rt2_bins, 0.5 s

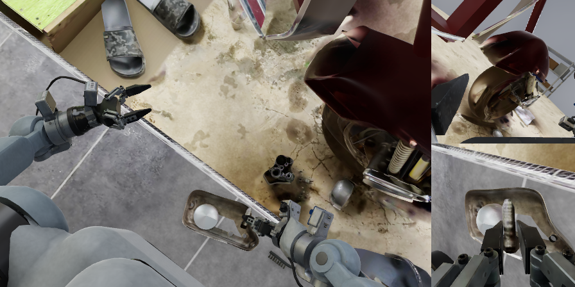R 238 -19 261, -6 63 -77, 25 -74 -62, 15. L 317 319 421, 79 -60 14, -53 -53 66, 101. Camera 150 13 1499, 15 11 -98, 59 -80 0

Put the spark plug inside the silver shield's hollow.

0 110 139 104 140 130 130 255 128 128 128 128 128 128 0
